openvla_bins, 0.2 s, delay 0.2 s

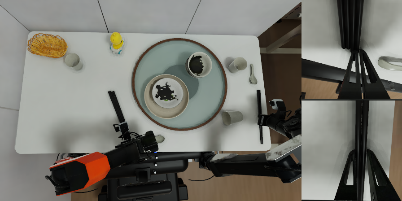R 541 81 867, -2 -22 98, 100 6 3, 14. L -81 201 815, -6 13 99, 92 -37 10, 3. Camera 853, 5 -17 -98

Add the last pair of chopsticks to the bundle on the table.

129 127 126 128 129 128 0 128 128 126 128 127 128 8
